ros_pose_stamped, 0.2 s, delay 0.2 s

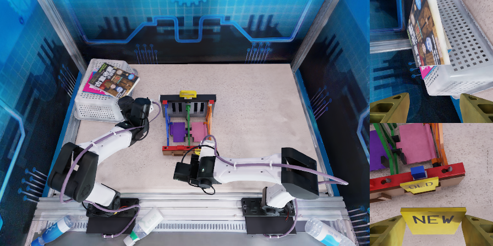R 166 -59 115, 66 -9 -75, -16 -99 -3, 51. L 387 266 173, 79 48 -38, -33 -20 -92, 46. Camera -151 12 970, 49 1 -87, 0 -100 -1
right_pose: {position: {x: 0.1659, y: -0.0586, z: 0.1150}, orientation: {x: 0.931, y: -0.081, z: 0.356, w: 0.015}}
right_gripper: {position: 0.0506}
left_pose: {position: {x: 0.3869, y: 0.2664, z: 0.1731}, orientation: {x: -0.724, y: 0.410, z: -0.273, w: 0.483}}
left_gripper: {position: 0.0455}

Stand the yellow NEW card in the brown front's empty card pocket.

right_pose: {position: {x: 0.2019, y: 0.0422, z: 0.1120}, orientation: {x: 0.836, y: 0.000, z: 0.549, w: 0.000}}
right_gripper: {position: 0.0401}
left_pose: {position: {x: 0.3870, y: 0.2663, z: 0.1732}, orientation: {x: -0.724, y: 0.410, z: -0.273, w: 0.483}}
left_gripper: {position: 0.0449}
